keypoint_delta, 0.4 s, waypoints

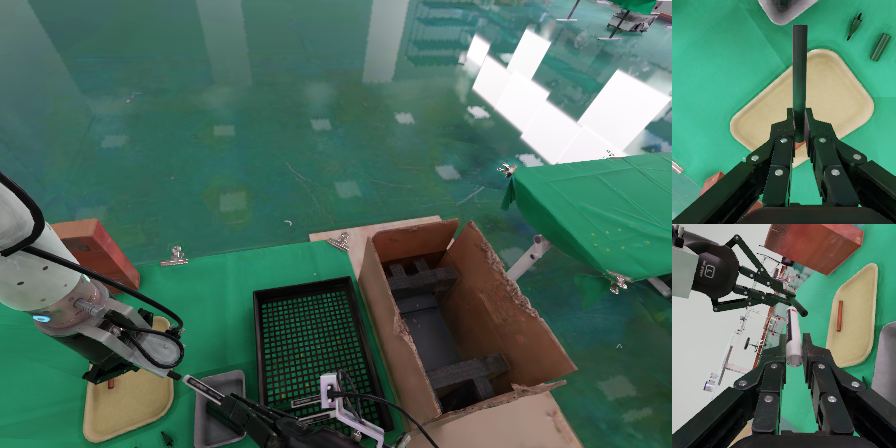R -128 572 97, -91 9 41, 24 92 31, 13. L -302 587 163, -7 100 3, -33 0 -94, 9. Camera 778, 6 75 65, 100 -7 0

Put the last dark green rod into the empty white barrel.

R500500500503512504497488496 L511486504500499510496499493
